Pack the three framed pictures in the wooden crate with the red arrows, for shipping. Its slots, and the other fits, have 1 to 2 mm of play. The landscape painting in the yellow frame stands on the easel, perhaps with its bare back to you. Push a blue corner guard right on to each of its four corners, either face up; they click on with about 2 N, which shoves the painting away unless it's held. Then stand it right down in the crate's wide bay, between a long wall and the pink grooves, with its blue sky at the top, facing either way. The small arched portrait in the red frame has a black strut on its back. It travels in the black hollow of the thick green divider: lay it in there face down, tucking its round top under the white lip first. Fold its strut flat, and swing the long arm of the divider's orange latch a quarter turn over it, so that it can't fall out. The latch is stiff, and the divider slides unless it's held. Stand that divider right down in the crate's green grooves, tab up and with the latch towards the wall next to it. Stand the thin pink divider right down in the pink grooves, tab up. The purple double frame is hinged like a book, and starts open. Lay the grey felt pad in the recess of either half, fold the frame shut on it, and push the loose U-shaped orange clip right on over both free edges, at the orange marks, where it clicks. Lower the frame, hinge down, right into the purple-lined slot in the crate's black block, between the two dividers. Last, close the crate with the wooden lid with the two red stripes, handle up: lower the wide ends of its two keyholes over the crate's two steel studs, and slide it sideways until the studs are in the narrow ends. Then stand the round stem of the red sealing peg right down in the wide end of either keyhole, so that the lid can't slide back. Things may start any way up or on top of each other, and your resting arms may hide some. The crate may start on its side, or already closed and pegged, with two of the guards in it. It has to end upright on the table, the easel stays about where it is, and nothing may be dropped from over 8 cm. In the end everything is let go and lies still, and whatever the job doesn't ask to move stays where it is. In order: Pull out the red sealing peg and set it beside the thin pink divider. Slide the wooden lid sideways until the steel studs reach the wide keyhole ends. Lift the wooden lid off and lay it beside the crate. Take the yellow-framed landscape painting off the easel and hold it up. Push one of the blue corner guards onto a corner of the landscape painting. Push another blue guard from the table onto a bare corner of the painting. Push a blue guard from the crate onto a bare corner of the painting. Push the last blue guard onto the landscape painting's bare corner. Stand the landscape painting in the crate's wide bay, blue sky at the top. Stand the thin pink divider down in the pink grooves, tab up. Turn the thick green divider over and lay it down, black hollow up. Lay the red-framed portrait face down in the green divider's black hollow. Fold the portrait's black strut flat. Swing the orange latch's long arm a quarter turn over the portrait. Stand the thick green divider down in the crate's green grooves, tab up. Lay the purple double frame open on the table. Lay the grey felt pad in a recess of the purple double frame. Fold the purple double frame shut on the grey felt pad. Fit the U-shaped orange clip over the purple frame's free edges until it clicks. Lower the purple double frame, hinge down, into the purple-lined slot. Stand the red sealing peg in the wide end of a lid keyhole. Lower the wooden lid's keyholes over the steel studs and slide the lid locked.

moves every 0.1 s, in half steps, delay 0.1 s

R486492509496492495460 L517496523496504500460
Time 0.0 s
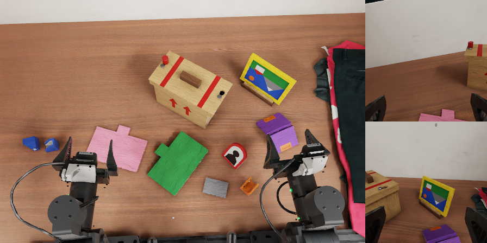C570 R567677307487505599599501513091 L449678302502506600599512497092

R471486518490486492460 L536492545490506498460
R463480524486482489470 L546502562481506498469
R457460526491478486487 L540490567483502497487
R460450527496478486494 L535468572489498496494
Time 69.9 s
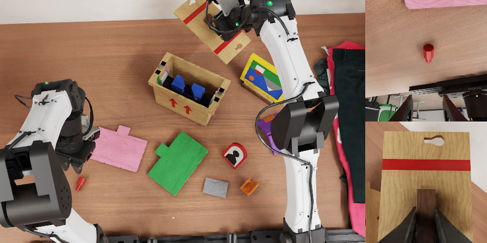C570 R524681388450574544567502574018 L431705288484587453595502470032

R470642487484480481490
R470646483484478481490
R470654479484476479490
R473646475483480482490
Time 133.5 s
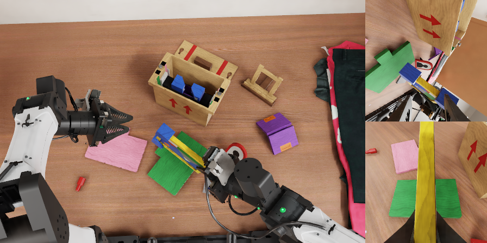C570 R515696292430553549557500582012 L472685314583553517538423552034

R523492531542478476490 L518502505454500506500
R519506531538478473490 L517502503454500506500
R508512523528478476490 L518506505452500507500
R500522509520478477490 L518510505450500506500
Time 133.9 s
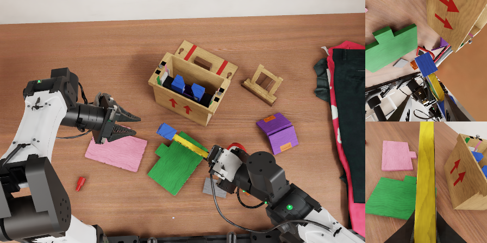C570 R519694298431548554547473584012 L477684312584554498539442572034

R496518502511484486490 L522514505453500504500
R498510501506490493490 L521514503460500505500
R503512501 L519512502467500504500
R503514501 L511508506478498504500
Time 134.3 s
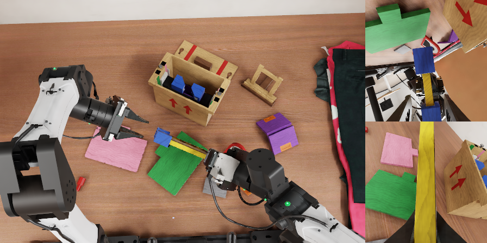C570 R519694298430548552539464585012 L482685310584552484541460582034

R503514501493500499490 L509506505486498504500
R503514501493502499490 L508502503493496503500
R503510501494502501490 L509500500495496503500
R503506501 L510500498
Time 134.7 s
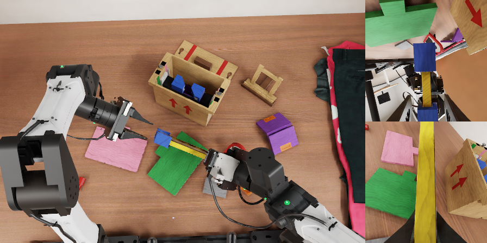C570 R519695298430549552538465585012 L484686310583552482540465584034

R501504502 L514498491
L510494493
L505490496
L500492500
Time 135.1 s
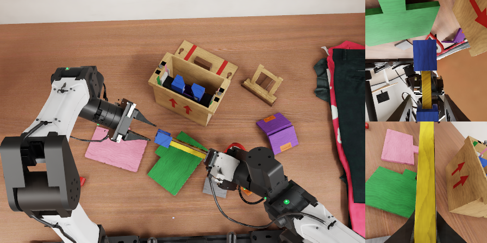C570 R519696298430550551538465586012 L485687309583552481540467585034

L500494500
L500494500
L500494500
L498494501
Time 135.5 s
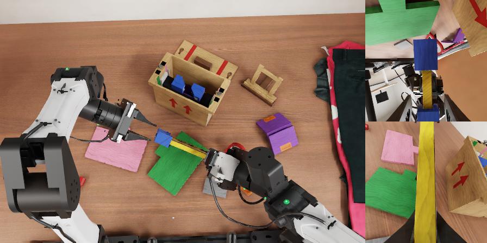C570 R519696298430550551539466586012 L486687309583552481540467586034

hold
hold
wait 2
L507502497
L515506495498502496500
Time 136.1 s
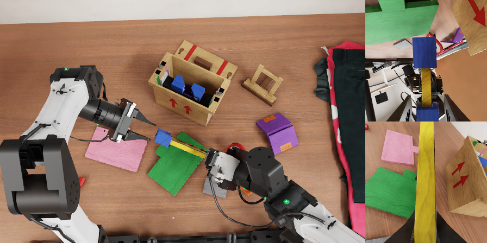C570 R519696298430550551539466586012 L486686309583552482539466586034

L524510491496502495500
L526512490496502495500
L523510492495502498500
L519508493
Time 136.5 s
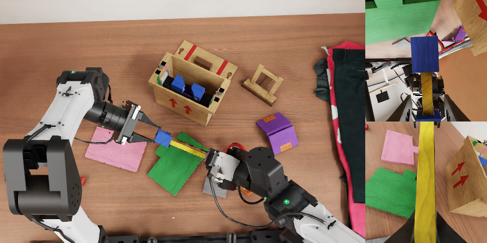C570 R519696298430550551539466586012 L489688308584551481540466585034

L516508497
L517508494
L513506494
L511504495
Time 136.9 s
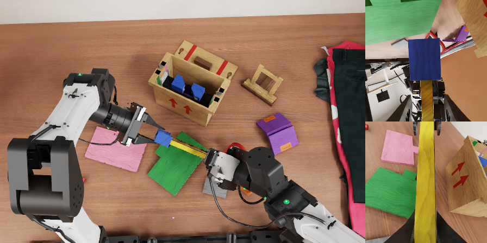C570 R519696298430550551539466586012 L492689307584551480541467585034

L511504495
L509504496
L505502497
hold
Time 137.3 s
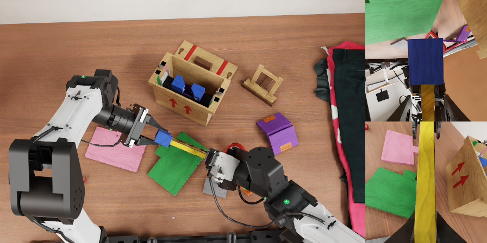C570 R519696298430550551539466586012 L493690306584551480541467585034

hold
L502500499499500498466
L502500499499500498466
L502500499499500498477
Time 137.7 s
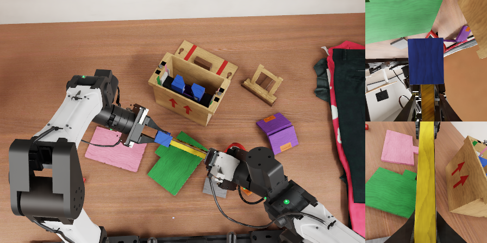C570 R519696298430550551539466586012 L493690306584551480540468586025

L502500499499500498477
L502500499499500498477
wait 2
R500500500500500500526
R500500500500500500526
R499500498499500498518
R501502497
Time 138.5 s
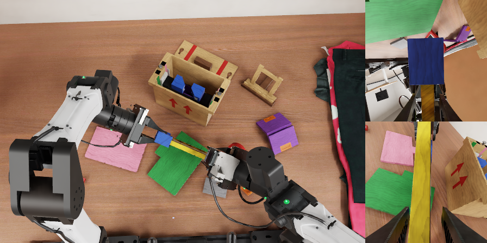C570 R519696298430549552539466585036 L493690306584550480540468586025

hold
hold
R500492500503500501500
R500484500505500502500
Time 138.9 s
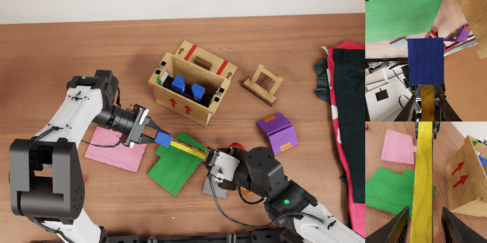C570 R519696298430550551539466586036 L493690306584550480540467586025

R506480495506500504500
R511478490
R517462490506500504500
R519448493509500505500
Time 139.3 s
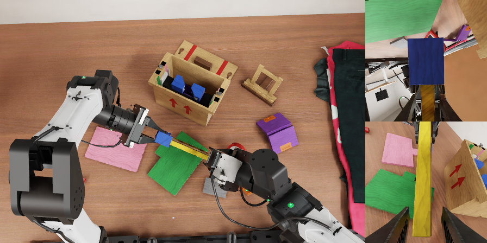C570 R520694297430548552540466585036 L493690306584550480540467586025

R522442490510498507500
R525442486511498506500
R537466498500498496520
R547484516490498487520
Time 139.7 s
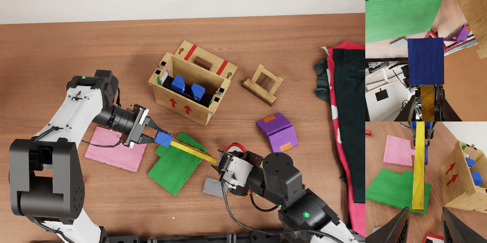C570 R526689294431548554542466584041 L493690306584550480540467586025

R553482537484498481510
R551480545481496478500
R533474538490492483500
R523472549490492483500
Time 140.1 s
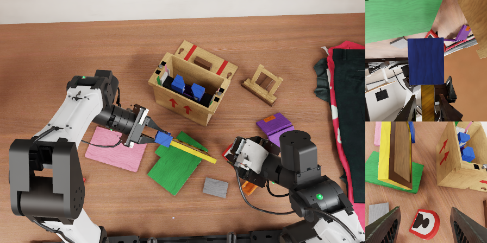C570 R537688301441565548543475587056 L493690306584550480540467586025

R521478561483494477500
R516476554492496482500
R499482560489496481500
R487484563483498477500
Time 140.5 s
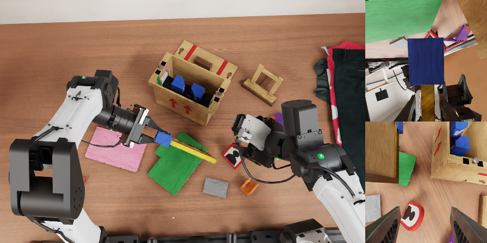C570 R540686308448576538540482590056 L493690306584550480540467586025

R487484561486500480500
R477488559487500482500
R471490562484504479500
R464490574484504479500
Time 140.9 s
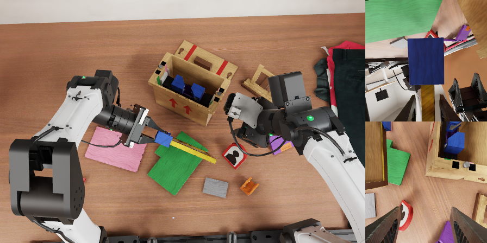C570 R537684317455584530538487592056 L493690306584550480540467586025

R461492573484508479500
R456492571484508481500
R450492572485508483500
R447492571489508485500
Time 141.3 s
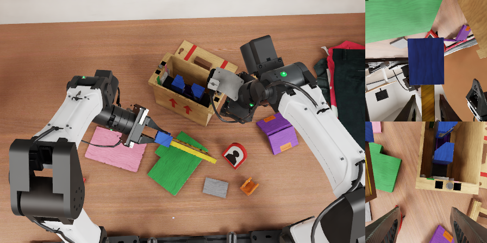C570 R529682331467592520538494592056 L493690306584550480540467586024

R447492566492508488500
R452492558495506489500
R457494551496506491500
R471500533497504495500
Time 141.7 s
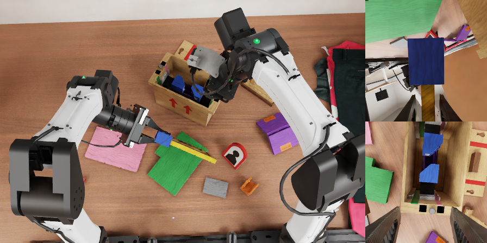C570 R522680340472594517540496592056 L493690306584550480540467586024

R484518518496504495500
R494530505493504494500
R495536503491502495500
R494536501491502495500
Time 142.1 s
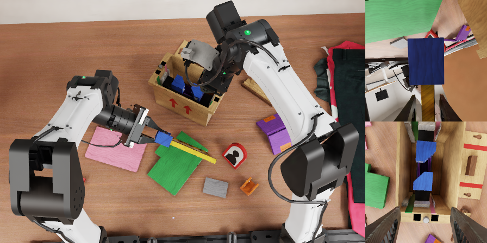C570 R520682343474595516542496591056 L493690306584550480540467586024

R494534501491500495500
R496532500493500494500
R496532500493500494500
R496530500493500494500
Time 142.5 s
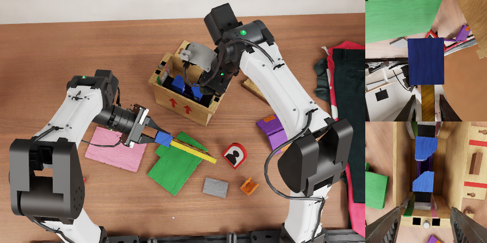C570 R520684343475596514542498591056 L493690306584550480540467586024

R495530498494500496500
R495526498494500496500
R497520497
R497520497
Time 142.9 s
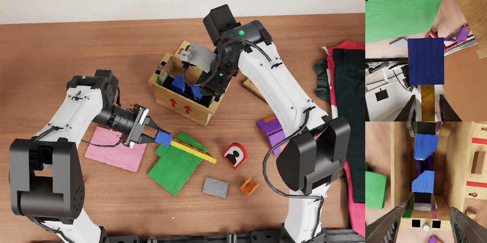C570 R520686344476596512542499591056 L493690306584550480540467586024

R495520498
R495518498
R497518497
R497514497
R497506497
R497502497
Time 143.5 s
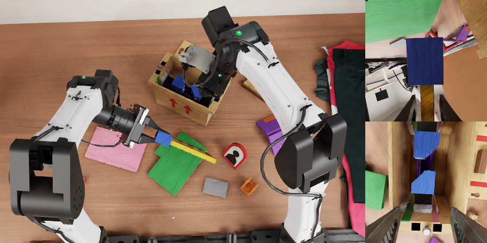C570 R520688343477597511542500591056 L493690306584550480540467586024

hold
hold
hold
hold
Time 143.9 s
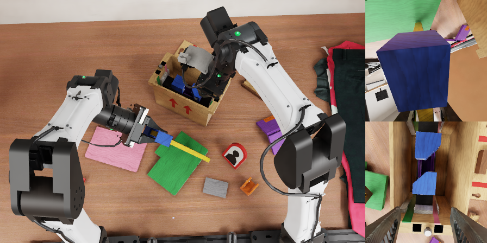C570 R520688343477597511542500591056 L493690307584550480540467586024

R498472481508500507478
R495444460516498515478
R497430435523498520489
R493410422530496528500
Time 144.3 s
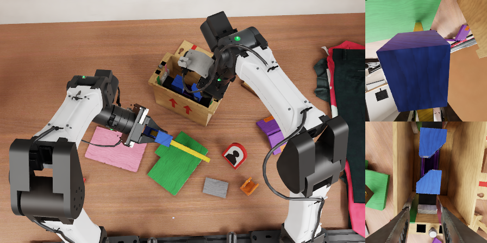C570 R520687339475596514542498591035 L493690307584550480540467586024

R493416422526496528500
R494438415522496527500
R495460412522498527500
R495472418518498525500
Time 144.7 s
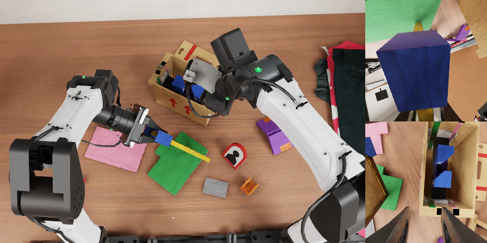C570 R518678329464589527541489591035 L493690307584550480540467586024

R496476416521498526500
R498484415523498527500
R501494422517498523500
R500502425517500523500
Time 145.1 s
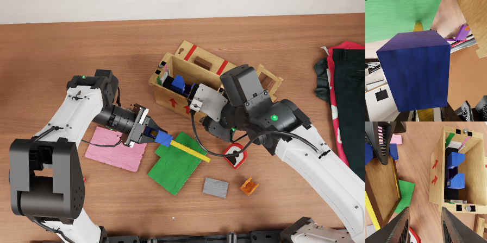C570 R517675315451578538541482589035 L493690307584550480540467586024

R498514424520500524500
R503520426516500521500
R502526437516502519500
R500530452515504517500
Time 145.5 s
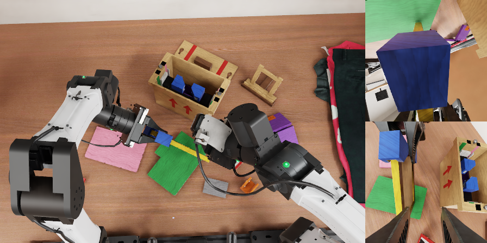C570 R515678304441567546541477588035 L493690307584550480540467586024

R500536456511504515500
R505532467510506511500
R506520480507506510500
R504518489505506506500
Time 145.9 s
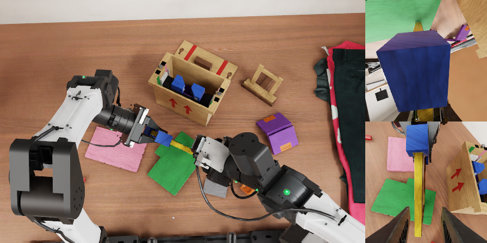C570 R514683297437561548542475587035 L493690307584550480540467586024

R501516497504504505500
R501518497
R502520499
R501524497
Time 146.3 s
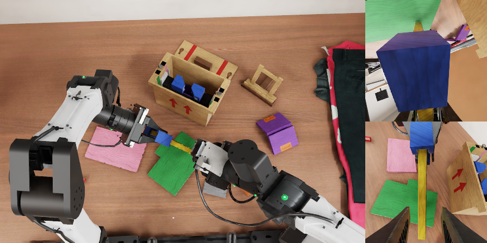C570 R513685297436558550543474586035 L493690307584550480540467586024

R501526497499502498500
R501524497
R502516499
R504510498
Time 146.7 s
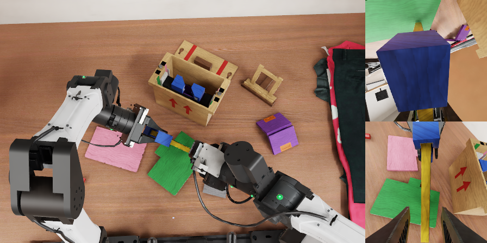C570 R512688297436559549543475587035 L493690307584550480540467586024

R505506497
R505506497
R505506497
R505506497
R504504498
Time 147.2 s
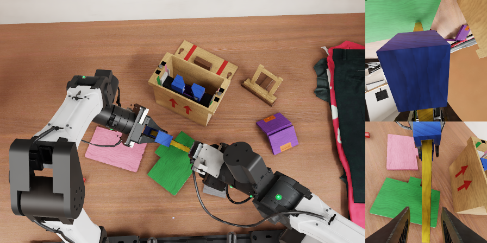C570 R512690296437560549543475586035 L493690307584550480540467586024

hold
R502494499
R502494499
hold
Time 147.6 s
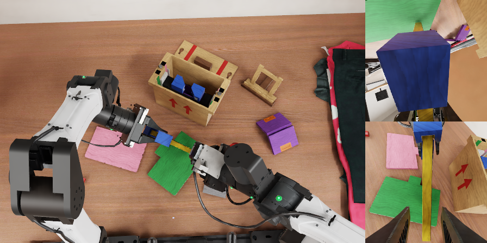C570 R513689296437559550544474586035 L493690307584550480540467586024

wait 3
R495488503501500502500
R489476505503498505500
R478482515503500505500
R469488523503500505500
R473492522
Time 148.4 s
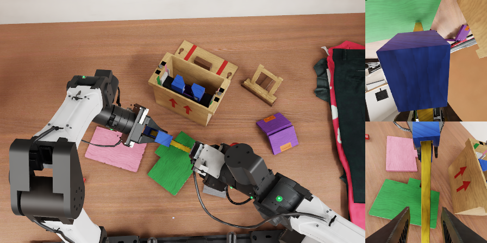C570 R512689297436558550544474586035 L493690307584550480540467586024

R477496522
R476490524
R476494524
R481494520
